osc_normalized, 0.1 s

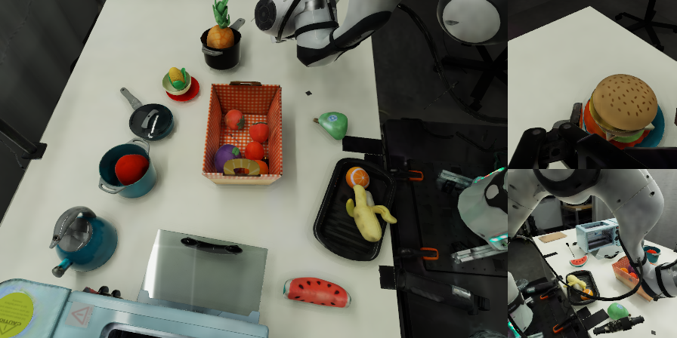R 386 -548 63, -54 -63 -57, -76 65 0, 89. Camera 551 312 748, 2 -46 -89, -100 -8 2

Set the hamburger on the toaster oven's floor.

[-0.014, -0.016, -0.014, 0.000, 0.000, 0.000, -1.00]
